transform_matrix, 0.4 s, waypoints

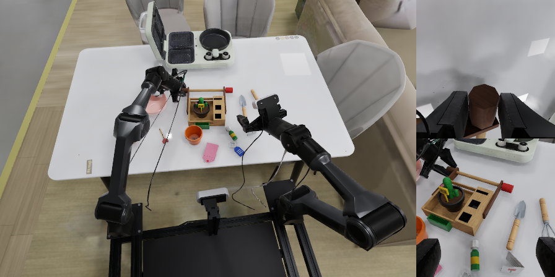R 279 -180 223, 79 32 -53, 37 -93 -1, 82. L 573 75 30, 35 -40 -85, 92 -4 39, 25. Camera -188 3 885, 50 -3 -87, -7 -100 -1
right matrix: 0.496 0.371 0.785 0.279 0.188 -0.929 0.320 -0.180 0.848 -0.011 -0.530 0.223; gripper: 0.082
left matrix: 0.193 0.918 0.346 0.573 0.914 -0.040 -0.403 0.075 -0.356 0.394 -0.848 0.030; gripper: 0.025

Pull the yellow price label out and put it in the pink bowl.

right matrix: 0.490 0.380 0.784 0.280 0.198 -0.925 0.325 -0.179 0.849 -0.004 -0.529 0.222; gripper: 0.083
left matrix: 0.209 0.911 0.355 0.574 0.912 -0.051 -0.406 0.076 -0.352 0.409 -0.842 0.036; gripper: 0.038
